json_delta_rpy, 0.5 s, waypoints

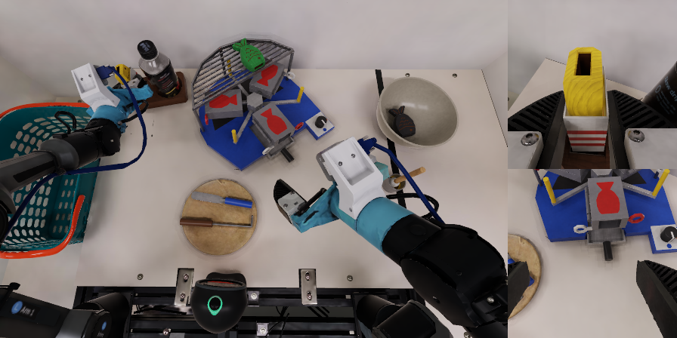R 268 -120 173, 60 37 -71, 53 -85 0, 92. L 542 302 66, 90 9 -42, 21 -95 24, 30. Camera 145 -25 588, 30 0 -95, 1 -100 0

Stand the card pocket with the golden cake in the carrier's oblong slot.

{"right": {"position": {"x": 0.0, "y": -0.1, "z": -0.1}, "grip": 1.00}, "left": {"position": {"x": -4.4, "y": -9.6, "z": -16.5}, "rotation": {"roll": 10.7, "pitch": -0.8, "yaw": -0.3}, "grip": 0.26}}
